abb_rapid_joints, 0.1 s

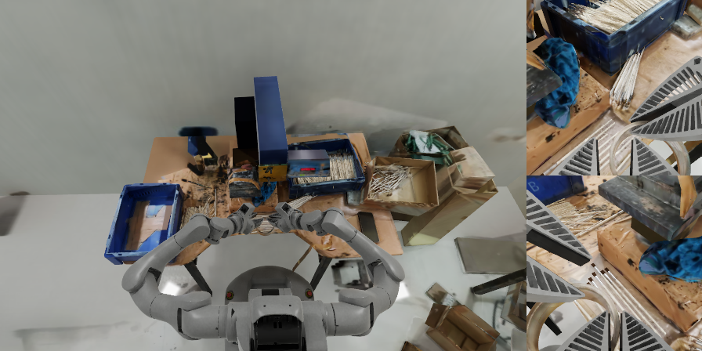R joints -39 -48 -33 -130 76 -73 -15, 496 -5 161, 42 53 -74, 79 -62 1, 9. L joints 38 61 32 -136 -103 63 37, 488 52 193, 50 -45 -74, -67 -74 0, 32. Camera -131 34 1445, 56 -1 -83, -2 -100 0
T_ROB_R: MoveAbsJ [-38.9,-48.0,-32.8,-129.6,76.3,-73.0,-14.5], vmax, fine, tool0;
T_ROB_R: g_MoveTo 9.5;
T_ROB_L: MoveAbsJ [38.2,61.1,31.5,-135.9,-102.6,63.3,36.5], vmax, fine, tool0;
T_ROB_L: g_MoveTo 32.4;

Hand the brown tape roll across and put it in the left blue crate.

T_ROB_R: g_MoveTo 4.8;
T_ROB_L: MoveAbsJ [35.9,61.3,36.1,-134.6,-100.7,61.5,35.2], vmax, fine, tool0;
T_ROB_L: g_MoveTo 33.8;
